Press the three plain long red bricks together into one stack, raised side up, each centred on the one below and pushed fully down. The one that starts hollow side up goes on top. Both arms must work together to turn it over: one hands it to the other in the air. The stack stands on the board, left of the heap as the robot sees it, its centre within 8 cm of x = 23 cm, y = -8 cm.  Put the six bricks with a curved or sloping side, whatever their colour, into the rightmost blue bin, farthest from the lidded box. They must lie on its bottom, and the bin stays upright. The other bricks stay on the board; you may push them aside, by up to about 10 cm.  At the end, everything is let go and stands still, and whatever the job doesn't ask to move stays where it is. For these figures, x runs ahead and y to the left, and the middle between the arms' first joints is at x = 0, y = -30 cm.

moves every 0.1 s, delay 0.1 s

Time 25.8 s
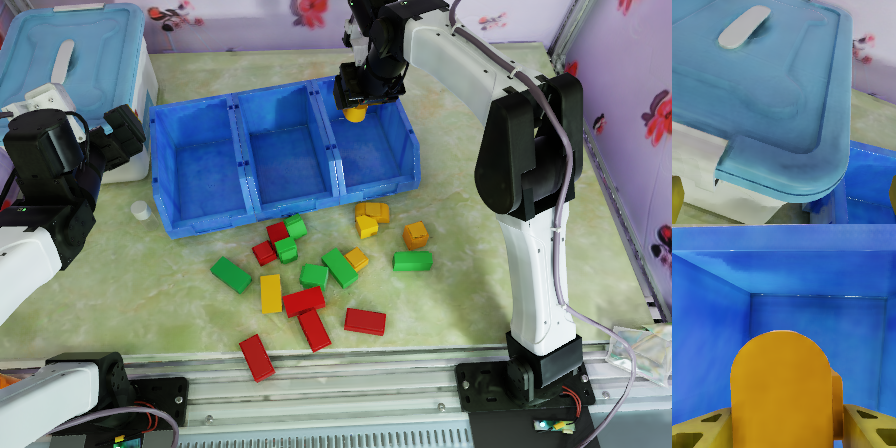C560 R507650399475591534594514531042 L404629368475533591591478534093

R491486513505499507490
R492487512505499506490
R494490509504499504490
R497496504
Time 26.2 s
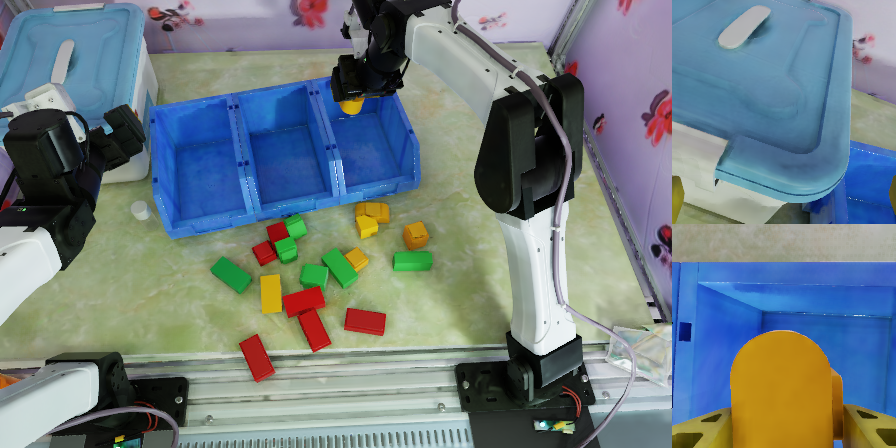C560 R505647402470588538593518532042 L404629368475533591591478534093

R498499501
hold
hold
hold
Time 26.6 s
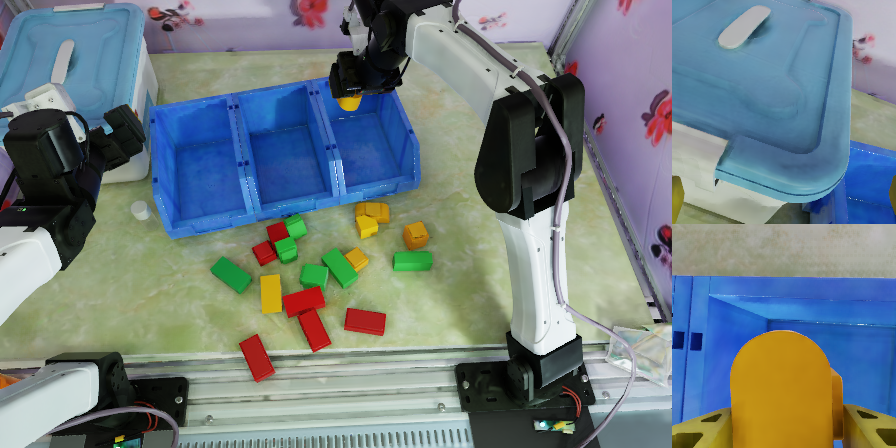C560 R504646403469587538593519532042 L404629368475533591591478534093

hold
R500507500
R500514500
R500526500
R500538498499499500490
R501542498
R500538501
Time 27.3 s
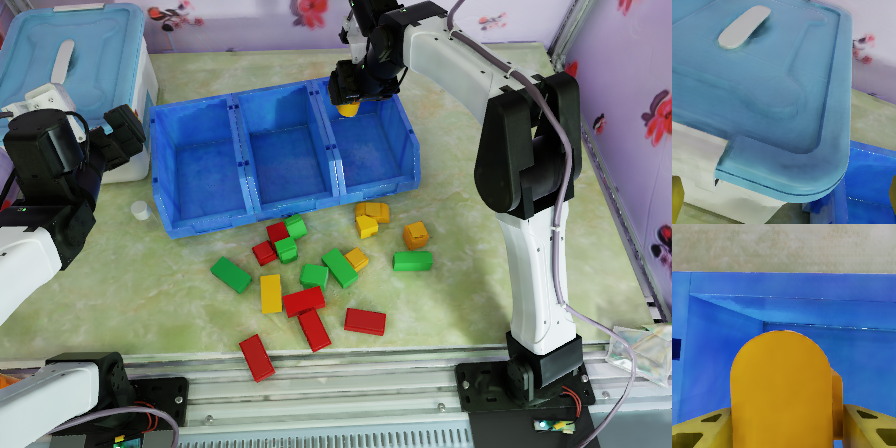C560 R504653403469587539593519533042 L404629368475533591591478534093

R499532504
R500530503
R501525500
R502523499
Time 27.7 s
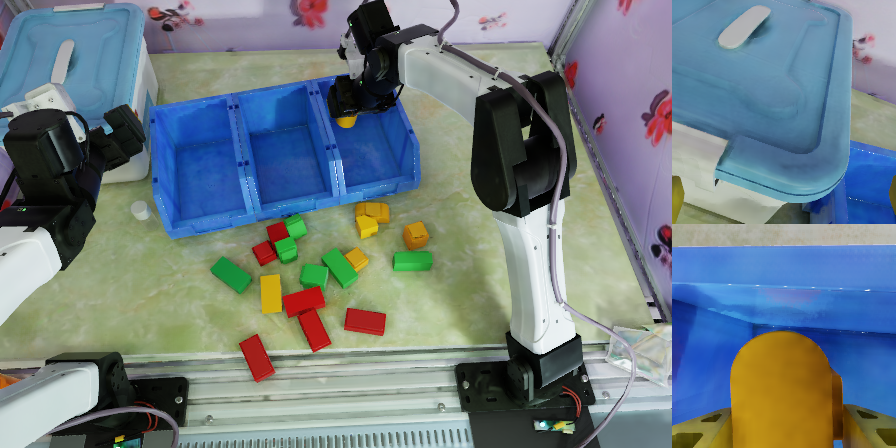C560 R503661405468586540592519534042 L404629368475533591591478534093

R502521498
R503522497
R504523496497501499490
R504523495497500498490
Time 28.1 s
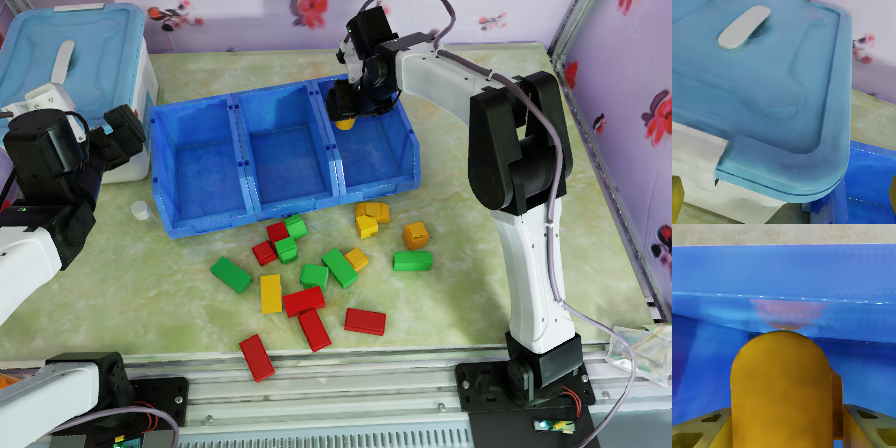C560 R502663406467585541592519534042 L404629368475533591591478534093

R504522495497500498490
R504521495497501499490
R504520495497501499490
R504518495
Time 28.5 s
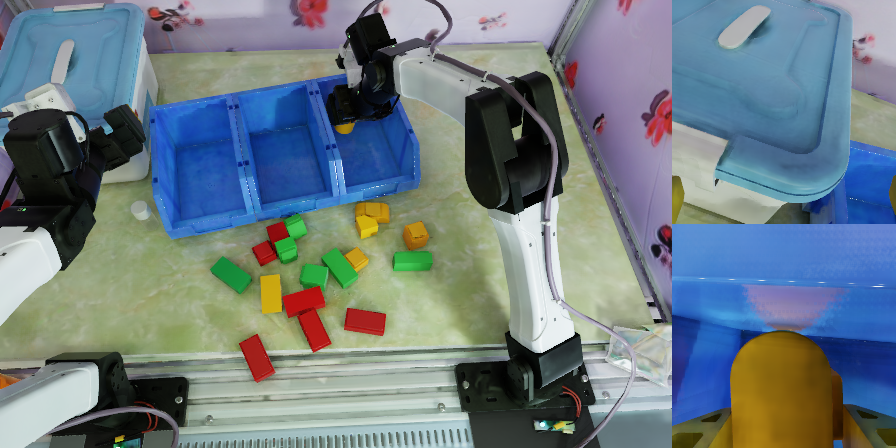C560 R502666406468586540592519534042 L404629368475533591591478534093

R504515495
R505513494
R505513494
R505513494
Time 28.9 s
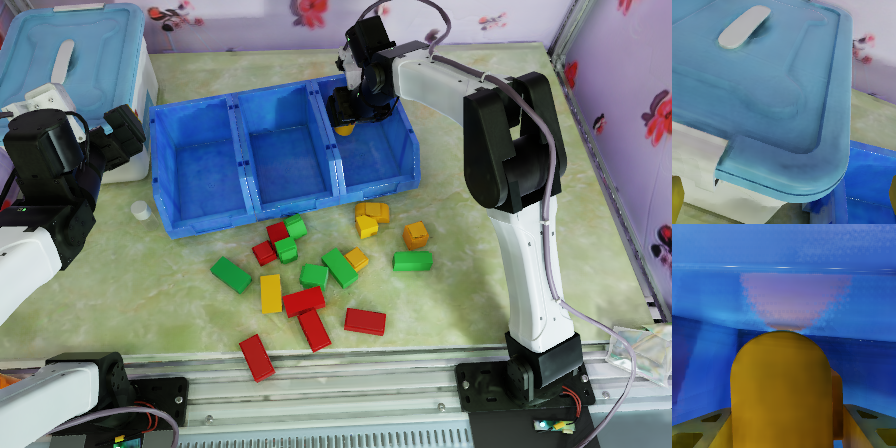C560 R502667406468586540592519534042 L404629368475533591591478534093

R505512494
R504509495
R503505497
R501502498
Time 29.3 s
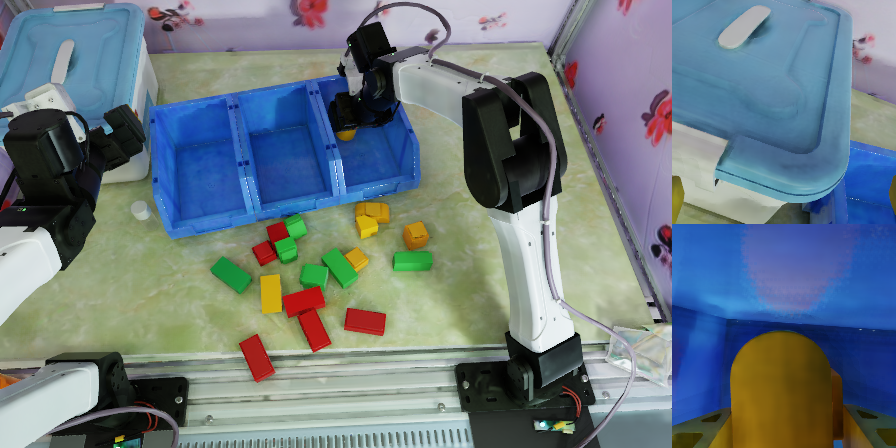C560 R503670405468587539592519534042 L404629368475533591591478534093

R501501498
hold
hold
hold
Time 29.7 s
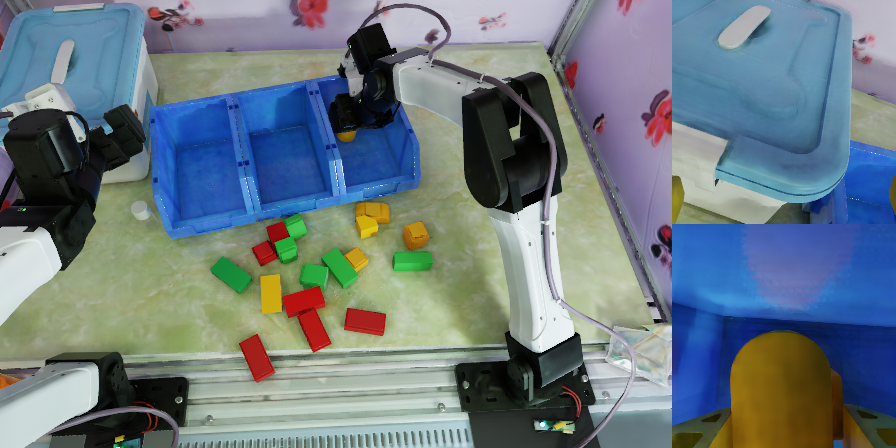C560 R503671405468587538592519534042 L404629368475533591591478534093

R500499500500500500514
R500499500500500500511
R500499500500500500510
hold
hold
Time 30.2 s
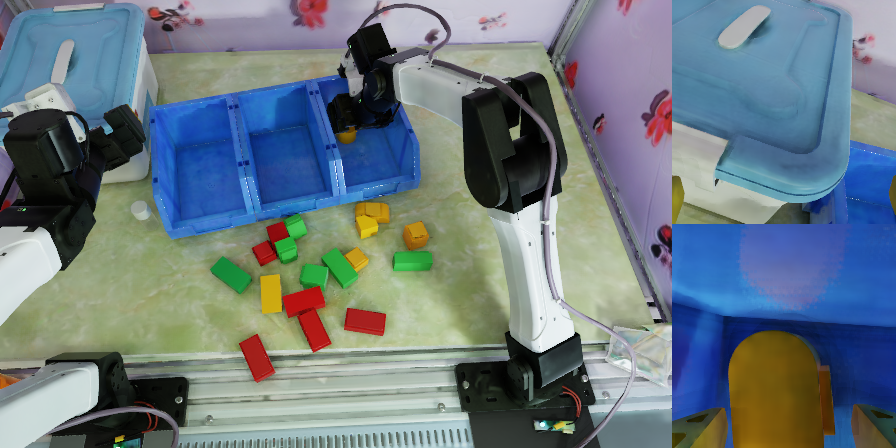C560 R503671405468587538592519534053 L404629368475533591591478534093

hold
R500492499
R501485498
R501475496
R502464494
R502454493499500500500
R502444493498500501500
R501431491496499504500
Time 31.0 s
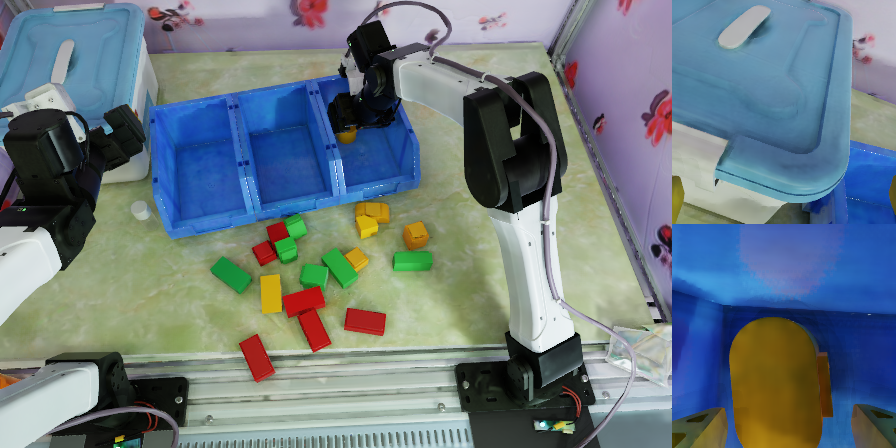C560 R504669404470589535593519533053 L404629368475533591591478534093

R502426486493498505500
R507425472490498506500
R510430459487498505500
R511447445486498503500
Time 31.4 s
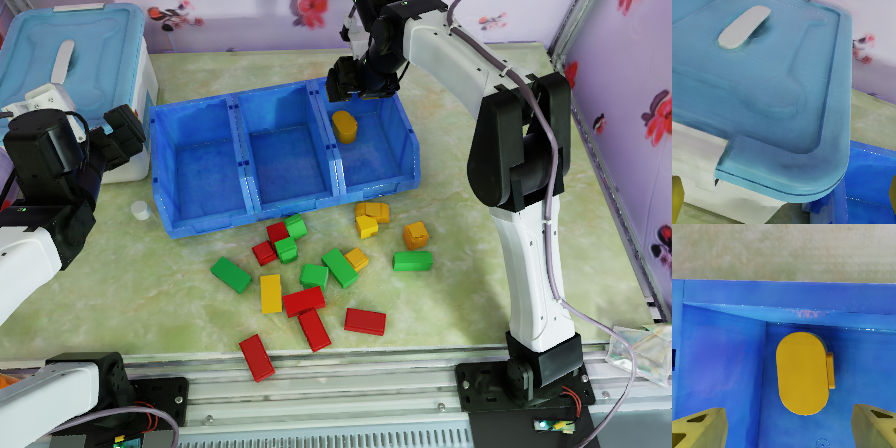C560 R505648403465588531591524532053 L404629368475533591591478534093

R508453441488497502500
R507461440492498502500
R507472440494498501500
R506485441496498500500
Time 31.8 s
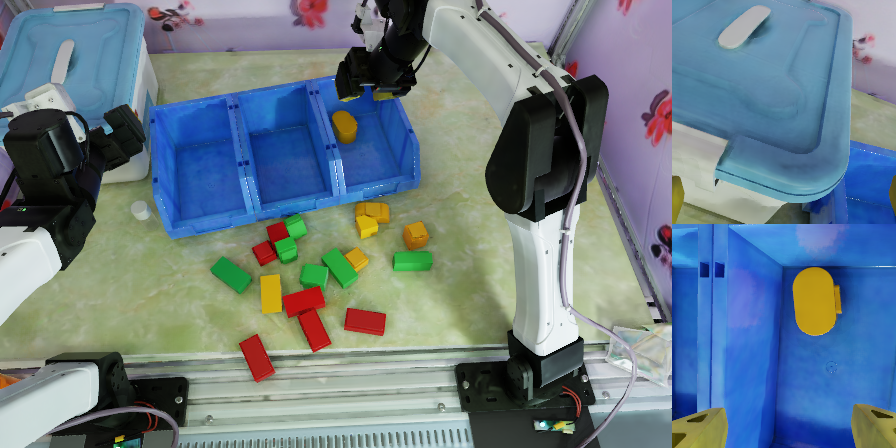C560 R509639389465591523591528530053 L404629368475533591591478534093

R502491446498498499500
R498495451502498499500
R497496459507499499500
R498498463510500498500
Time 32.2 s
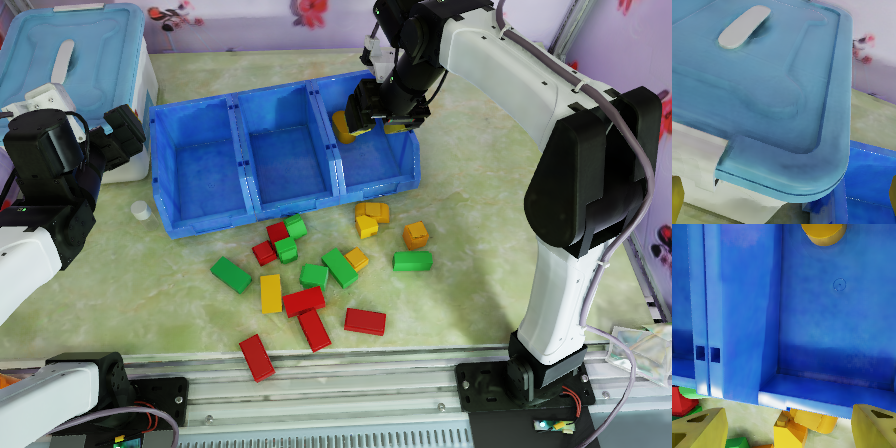C560 R512642372467593516592527529053 L404629368475533591591478534093

R499498468512501497500
R498500472514501496505
R498503473515502495505
R499506474517502494505
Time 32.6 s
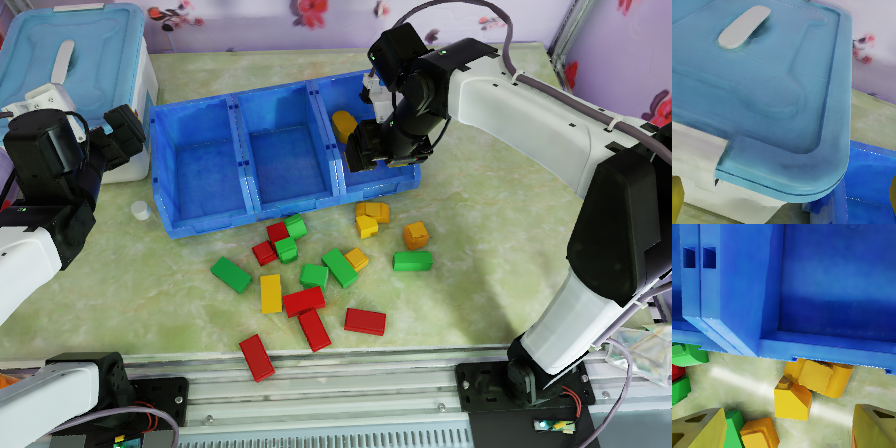C560 R512648357472594521593521532057 L404629368475533591591478534093

R499507476518503494500
R498507480519504494500
R498506485519504494500
R498499495516504496500
